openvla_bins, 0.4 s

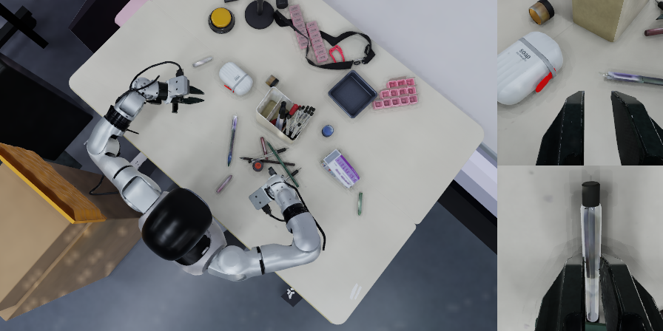R 89 66 1315, 6 9 99, -59 -80 11, 9. L -139 -198 1224, 86 5 50, 1 99 -12, 16. Camera 1328, -1 -11 -99

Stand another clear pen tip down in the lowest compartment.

118 133 112 113 107 130 0 128 128 128 128 128 128 50
